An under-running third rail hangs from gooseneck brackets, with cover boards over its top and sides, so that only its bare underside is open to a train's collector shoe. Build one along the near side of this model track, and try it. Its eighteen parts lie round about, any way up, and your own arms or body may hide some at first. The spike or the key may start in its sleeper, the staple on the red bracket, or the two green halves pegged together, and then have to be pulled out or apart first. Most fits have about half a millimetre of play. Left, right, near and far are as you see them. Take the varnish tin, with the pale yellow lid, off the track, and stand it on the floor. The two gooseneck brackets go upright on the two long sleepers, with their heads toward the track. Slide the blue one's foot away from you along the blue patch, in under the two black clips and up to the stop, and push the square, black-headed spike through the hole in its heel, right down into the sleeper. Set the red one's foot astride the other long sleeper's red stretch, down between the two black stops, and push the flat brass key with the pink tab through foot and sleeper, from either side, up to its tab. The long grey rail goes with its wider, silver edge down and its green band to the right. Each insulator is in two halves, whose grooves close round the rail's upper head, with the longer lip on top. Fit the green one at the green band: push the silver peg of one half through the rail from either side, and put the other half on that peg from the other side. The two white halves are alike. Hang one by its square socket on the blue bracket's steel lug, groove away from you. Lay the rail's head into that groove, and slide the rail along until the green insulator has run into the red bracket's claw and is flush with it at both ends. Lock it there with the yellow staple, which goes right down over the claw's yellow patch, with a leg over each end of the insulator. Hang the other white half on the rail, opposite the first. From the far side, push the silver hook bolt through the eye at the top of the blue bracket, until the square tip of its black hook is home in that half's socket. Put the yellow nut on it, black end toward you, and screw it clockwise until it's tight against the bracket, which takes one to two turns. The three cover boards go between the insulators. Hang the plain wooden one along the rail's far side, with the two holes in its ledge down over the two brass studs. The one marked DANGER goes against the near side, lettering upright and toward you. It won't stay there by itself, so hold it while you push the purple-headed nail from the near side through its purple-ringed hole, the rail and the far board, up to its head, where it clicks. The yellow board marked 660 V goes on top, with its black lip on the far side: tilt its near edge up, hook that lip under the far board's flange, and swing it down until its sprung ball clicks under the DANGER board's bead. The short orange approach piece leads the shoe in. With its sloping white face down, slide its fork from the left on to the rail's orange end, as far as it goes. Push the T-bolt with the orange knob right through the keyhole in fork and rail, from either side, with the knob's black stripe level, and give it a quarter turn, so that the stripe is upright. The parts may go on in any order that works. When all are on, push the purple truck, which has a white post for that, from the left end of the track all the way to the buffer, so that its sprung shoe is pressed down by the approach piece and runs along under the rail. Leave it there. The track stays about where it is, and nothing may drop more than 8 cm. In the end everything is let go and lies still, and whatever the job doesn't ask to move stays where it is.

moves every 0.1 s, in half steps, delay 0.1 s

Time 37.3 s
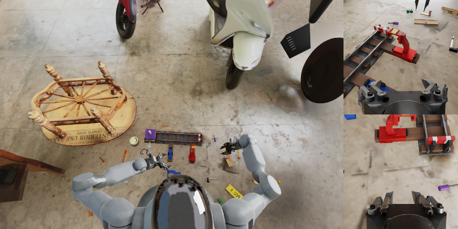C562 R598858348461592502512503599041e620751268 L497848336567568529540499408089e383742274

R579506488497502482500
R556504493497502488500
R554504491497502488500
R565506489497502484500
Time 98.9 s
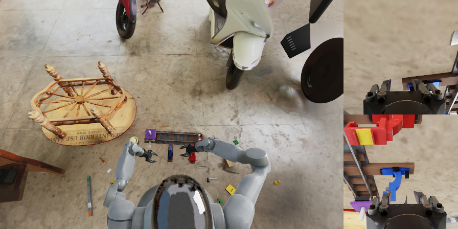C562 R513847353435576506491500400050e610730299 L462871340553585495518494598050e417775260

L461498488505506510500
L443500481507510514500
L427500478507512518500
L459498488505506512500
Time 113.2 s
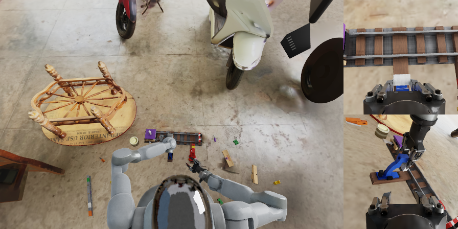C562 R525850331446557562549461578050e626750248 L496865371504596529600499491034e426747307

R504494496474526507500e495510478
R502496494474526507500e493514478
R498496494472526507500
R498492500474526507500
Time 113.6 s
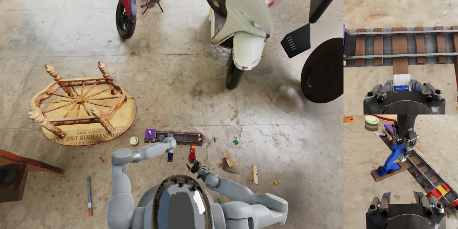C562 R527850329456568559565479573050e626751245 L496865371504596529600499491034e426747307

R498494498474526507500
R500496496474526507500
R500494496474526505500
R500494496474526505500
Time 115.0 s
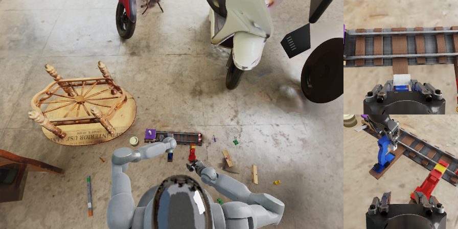C562 R527849329466580549583501556050e623755245 L496865371504595530600499491034e426746308

L495500490
L495502490
L497502490
L497502490
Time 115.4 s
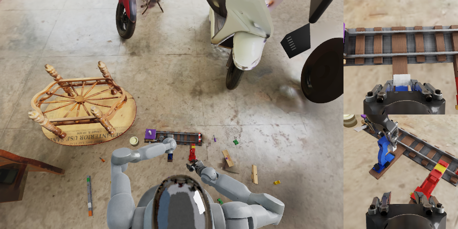C562 R527849329466580549583501556050e623755245 L496865370504595530600499491034e425746308

L496502492
L496502492
L495502490
L497502486
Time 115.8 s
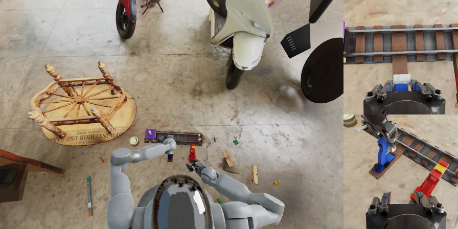C562 R527849329466580549583501556050e623755245 L496865368504595530600499491034e425746307

L497502484
L497502486
L497502488
L497504488
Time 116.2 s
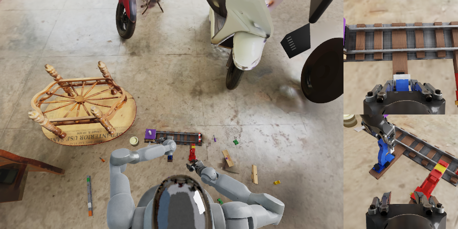C562 R527849329466580549583501556050e623755245 L496865367504595530600499491034e424746307

L499504490
L500504492
L500504492
L500504492
L498504494
L498504494
L500504494
L500504494
L500504494
L500504494
L498504494
L498504494
L500502496
L500500498
L500502498500500500514
L500502498500500500510
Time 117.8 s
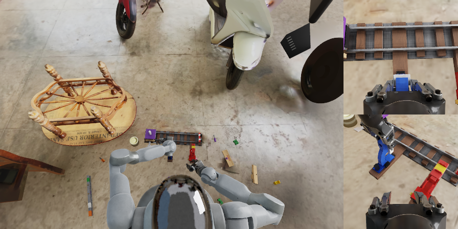C562 R527849329466580549583501556050e623755245 L495865366504595530600499491034e423746307

L500502498500500500508
L500496504
L500496504
L500496504
L498496504
L498496504
L498498504
L498498506
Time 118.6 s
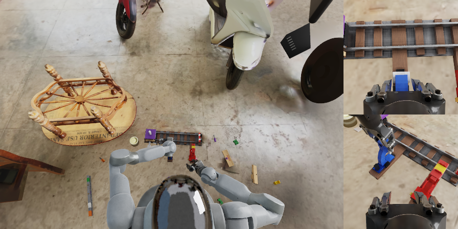C562 R527849329466580549583501556050e623755245 L495865365504595529600499491043e423746306

L498498506
L500498504
L500498504
L498498504
L500498504
L500496504
L498498504
L500498504
L500498504
L500498504
L498498504
L498498504
L500498504
L500498504
L500498504
L500498504
L500498504
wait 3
L497454488
L497408474
L482398463502500498500
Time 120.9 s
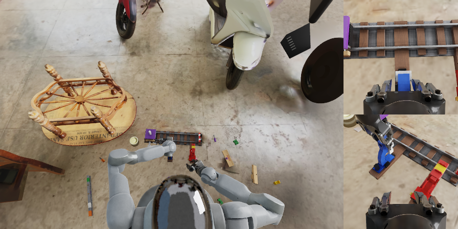C562 R527849329466580549583501556050e623755245 L493857364502595530600500492043e418744305

L463414452500500498500e418476470
L445448449498498498500e422488460
L450468455
L446480455498498498500
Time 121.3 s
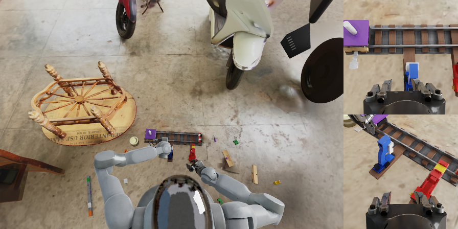C562 R527849329466580549583501556050e623755245 L483844356503595530600499494043e404739301

L464486470
L464494470500498500500
L450496463500496500500
L434498455
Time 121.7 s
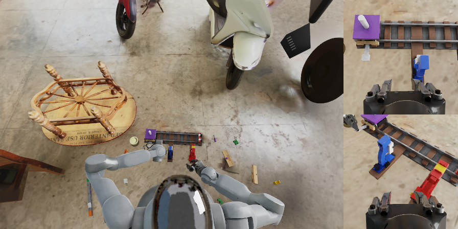C562 R527849329466580549583501556050e623755245 L473842350502595531600499497043e395736295

L462498470
L464500470498498500500e468498464
L450500463e457494452
L434502457498496500500
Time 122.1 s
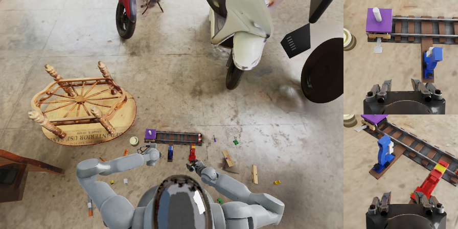C562 R527849329466580549583501556050e623755245 L463842344501595530600500498043e387734288

L462500470
L462500470500498498500
L450502463500496498500
L432504456
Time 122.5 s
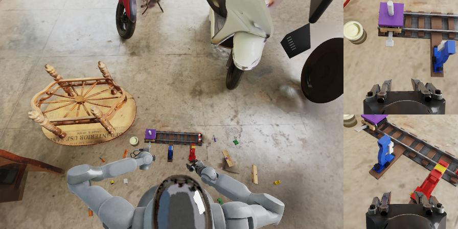C562 R527849329466580549583501556050e623755245 L453841338501595531600499501043e380730280

L462502470
L460504470498498500500
L450504463498496500500
L432506456
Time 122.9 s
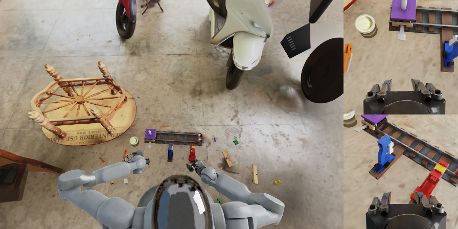C562 R527849329466580549583501556050e623755245 L442842333500595530600499503043e374725272

L460504468e480486459
L460506468498496500500e482486459
L450506465
L434506461500496500500
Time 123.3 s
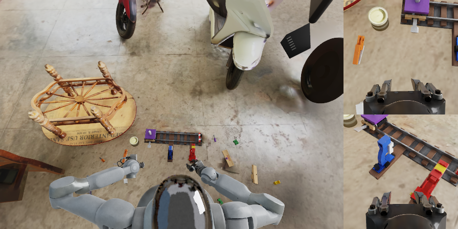C562 R527849329466580549583501556050e623755245 L433843327500595530600499505043e369720264

L456506470
L460508468498498500500
L450508465498496500500
L432512456498494502500
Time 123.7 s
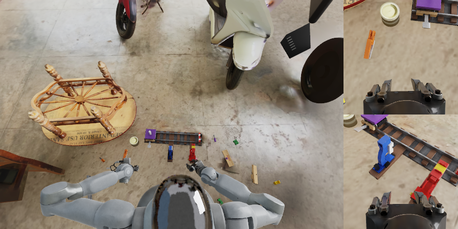C562 R527849329466580549583501556050e623755245 L422844321499595530600499507043e366714257

L456508470
L454510468
L448510467498498498500
L428514456496494500500
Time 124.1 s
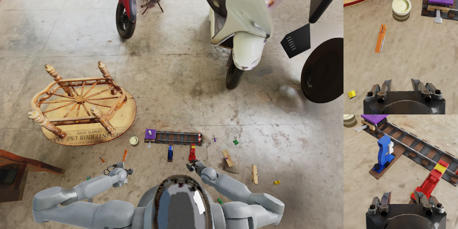C562 R527849329466580549583501556050e623755245 L413845315499595530600498509043e364709252

L452510470
L454510470500496502500
L448512465
L429516454498496502500
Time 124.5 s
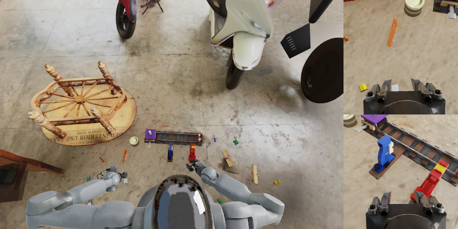C562 R527849329466580549583501556050e623755245 L403847310498595531599498512043e363704247

L452512468
L454510472498496500500
L446512467
L426516456498494502500
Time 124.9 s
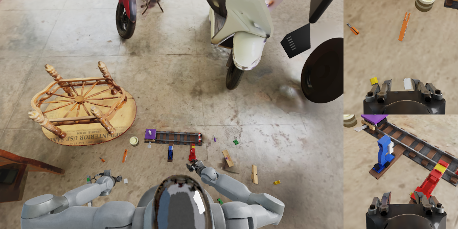C562 R527849329466580549583501556050e623755245 L392849304498595530599497514043e363700244

L450512469
L454512470
L446514465498498500500
L427516454496494502500
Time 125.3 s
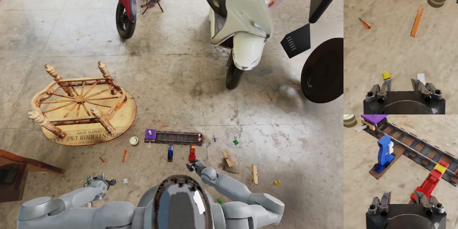C562 R527849329466580549583501556050e623755245 L382852298498595530599498516043e362697243

L450510471
L452512470
L446516465500496500500
L427518454498494502500
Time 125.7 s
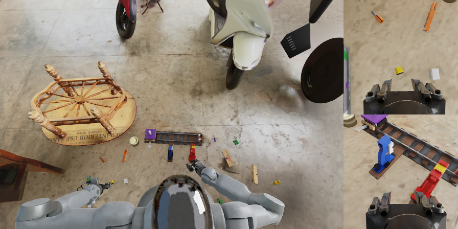C562 R527849329466580549583501556050e623755245 L372855293497595530598498518043e362696242

L450510469
L450510471
L446516465500496500500
L429520454498494502500
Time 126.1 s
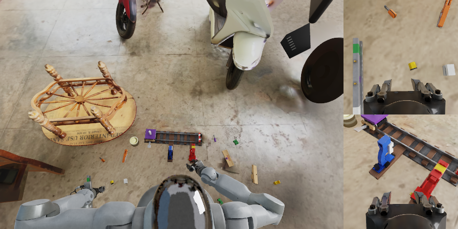C562 R527849329466580549583501556050e623755245 L362857287496595530598498521043e362696242

L452514468
L452512470
L448516467498496500500
L436518457496494502500
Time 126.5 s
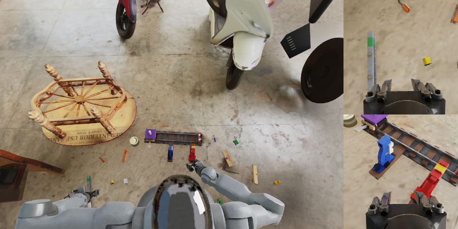C562 R527849329466580549583501556050e623755245 L352860281495596529597498523043e362697243

L452512470
L461510474
L467510476
L465510476498498500500
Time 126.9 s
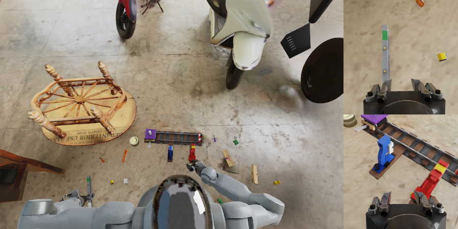C562 R527849329466580549583501556050e623755245 L343862277494596529597498524043e363700244

L471508480
L477506483
L483506485500498502500
L485506487
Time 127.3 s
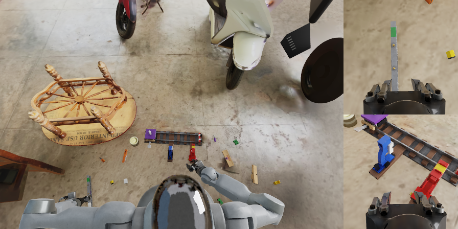C562 R527849329466580549583501556050e623755245 L338864274494596529597499526043e363701245

L487504487
L485504487
L485504487
L491504488
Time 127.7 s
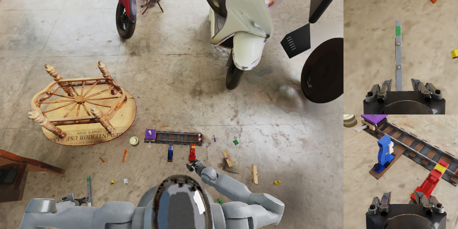C562 R527849329466580549583501556050e623755245 L336864273493596529597499526043e363703245

L496502492
L502500496
L502500496
L502500496
L500500496
L500500496
L500500496
L500500496
L500500496
L500500496
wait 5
L497522514498498500490
L491538524498498500490
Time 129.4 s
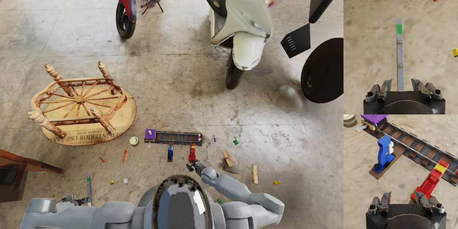C562 R527849329466580549583501556050e623755245 L335866272493596527596499527040e363705246

L492540534500500500493
L487530529
L489524521
L495522514
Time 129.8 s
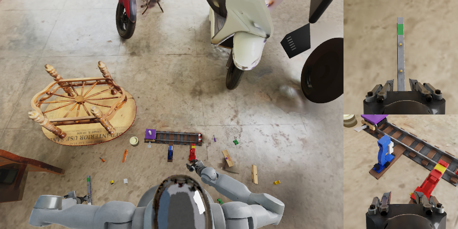C562 R527849329466580549583501556050e623755245 L334873277493596527596499527033e364712249

L496518508
L496516508
L496514506
L496514506
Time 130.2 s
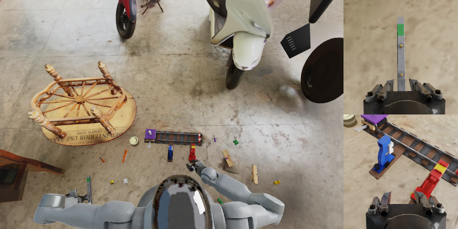C562 R527849329466580549583501556050e623755245 L334877278493596527596499527033e365716250

L496512506
L498510506
L500508504
L500504504500500500467
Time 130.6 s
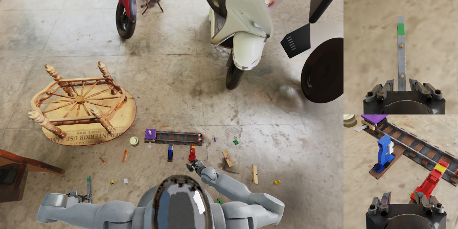C562 R527849329466580549583501556050e623755245 L333879278493596527596499527033e366718251

L500502504500500500467
L500500504502500500479
L500500504502502500485
L500500504500502500485
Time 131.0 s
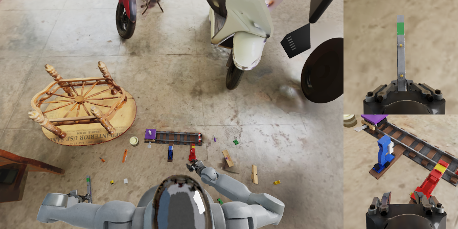C562 R527849329466580549583501556050e623755245 L333879278493596527596499527016e366719251

L500500506500500500485
L500500506
L500500504
L500500504
L500500504
L500500504
L500500504
L500500504
L500500504
L500500504
L508456506
L519412509500502500490
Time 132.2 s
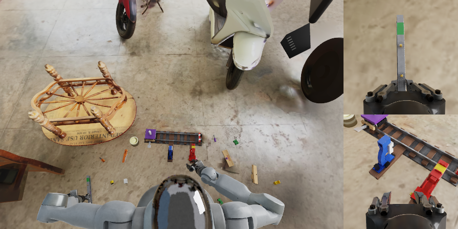C562 R527849329466580549583501556050e623755245 L334877279494596526597499526016e365715250

L541424514502506500490
L569462516502508498490
L593482521502510494490
L553484513500506496490
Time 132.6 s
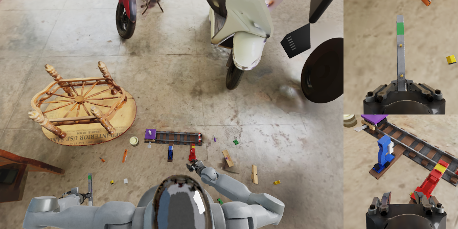C562 R527849329466580549583501556050e623755245 L345866282495596528598499521016e363703246

L543484510500506498490
L553482513500508500490
L575480520502510498490
L553488515502506498490
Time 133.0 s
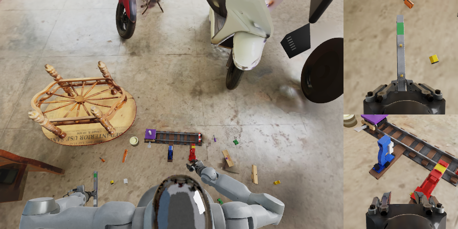C562 R527849329466580549583501556050e623755245 L355862285496596528599499516016e363700244

L549490511500506498490
L555486513500508502490
L577484522502510498490
L555490513500506496490
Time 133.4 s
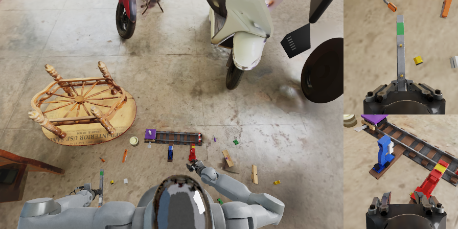C562 R527849329466580549583501556050e623755245 L366860288498596528599499511016e362699244

L547492514500506500490
L553490515500508502490
L579490520500510498490
L555494515500506498490
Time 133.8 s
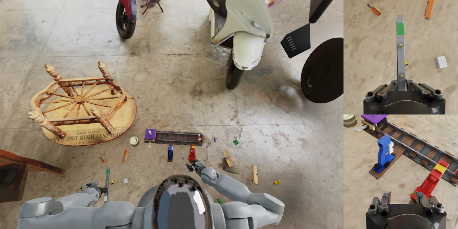C562 R527849329466580549583501556050e623755245 L377859290498596527600500506016e363699244

L553496515502506498490
L557496515502508500490
L579496520500512496490
L555498515500508496490
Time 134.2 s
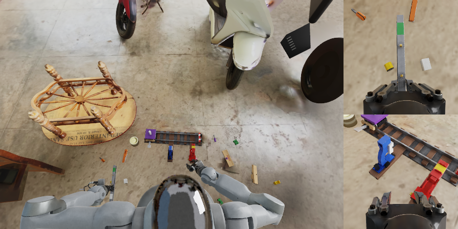C562 R527849329466580549583501556050e623755245 L389858293501596527600499500016e363702245

L549500515502506500490
L557502515500508502490
L583502520500512496490
L553498515502508498490
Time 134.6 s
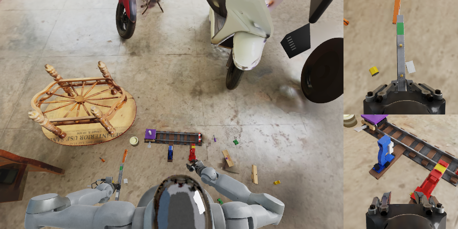C562 R527849329466580549583501556050e623755245 L400859296502596527600499495016e363706248

L547502514500506500490e504526500
L559508515500508500490e506536504
L581508520502510496490
L549504509500506498490
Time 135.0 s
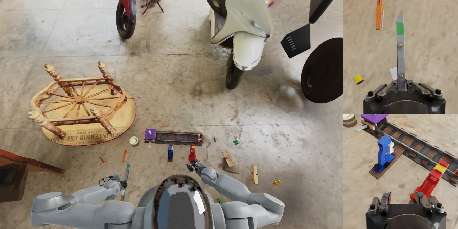C562 R527849329466580549583501556050e623755245 L412860300504596528599499490016e364712250

L545506510500506500490
L557512519500508500490
L579514522502512498490
L545506516502506500490
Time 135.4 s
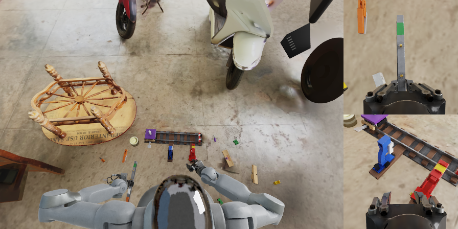C562 R527849329466580549583501556050e623755245 L423863302505596527599499484016e367719254

L543510512500506500490
L555516517500508500490
L577518522500510496490
L543510514500506500490
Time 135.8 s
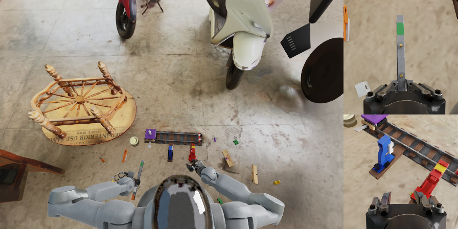C562 R527849329466580549583501556050e623755245 L435866305508596526598498479016e370727258

L535514514502506500490e516536505
L543522514502506500490e520542505
L551522513500506498490
L539518510500506500490
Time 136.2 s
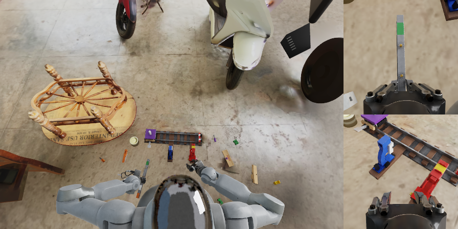C562 R527849329466580549583501556050e623755245 L444869307509596526597498475016e374735260

L519510509
L510514505
L504520502
L502522500
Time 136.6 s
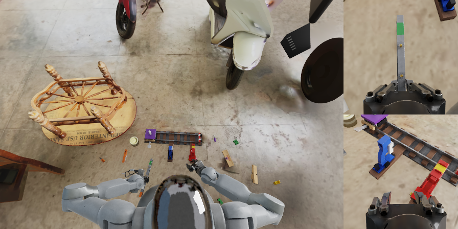C562 R527849329466580549583501556050e623755245 L446872309509596527597499474016e376739262

L502520498
L502516498
L504514500
L504516498
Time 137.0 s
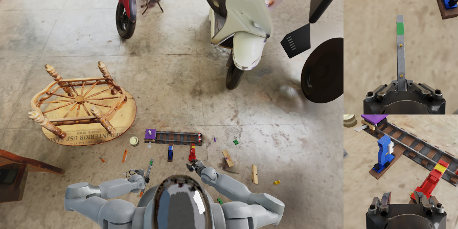C562 R527849329466580549583501556050e623755245 L447875309508596527597499474016e378741263

L504514498
L500508496
L502504498
hold
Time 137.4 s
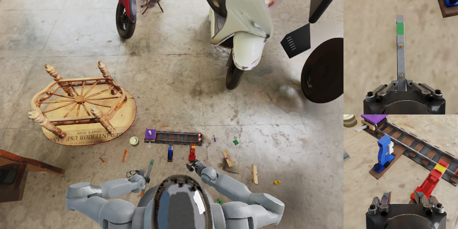C562 R527849329466580549583501556050e623755245 L447877309508596527597499474016e379742263

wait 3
L500502494502502498490
L499504490
L495504490
L496504498
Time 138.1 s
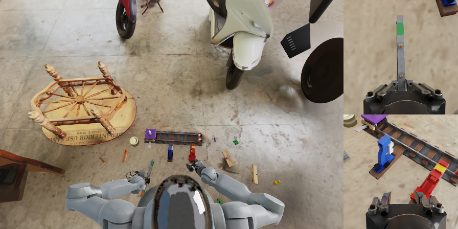C562 R527849329466580549583501556050e623755245 L448878307510596527596498473016e379742262

L496504502
L498504502
hold
hold
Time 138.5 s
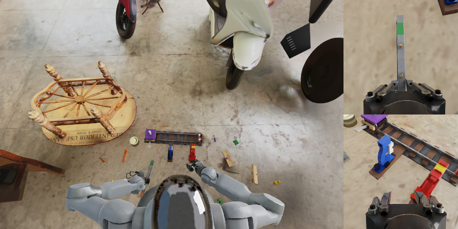C562 R527849329466580549583501556050e623755245 L447879308509596527596498473016e379742262

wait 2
L500500500500502500514
L500500500500502500513
L498500500500500500511
hold
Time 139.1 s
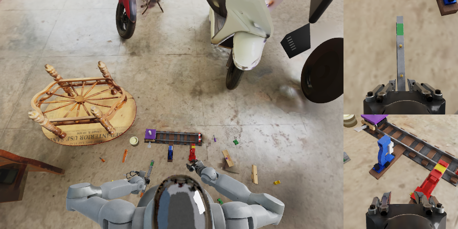C562 R527849329466580549583501556050e623755245 L448878308510596528596498472027e379743262

hold
hold
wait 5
R527506489502502502490 L498482494
R555510477502502502490 L497464490
